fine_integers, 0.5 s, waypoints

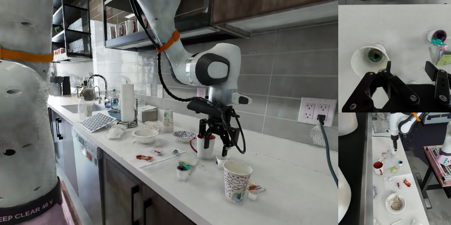R 507 -93 145, -2 2 -100, -2 100 2, 71. Camera 15 -427 396, 63 75 -21, 77 -64 3
50688,-9328,14503,370,-31232,-366,7051

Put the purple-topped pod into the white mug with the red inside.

45985,1222,9916,-646,-31358,5,7013
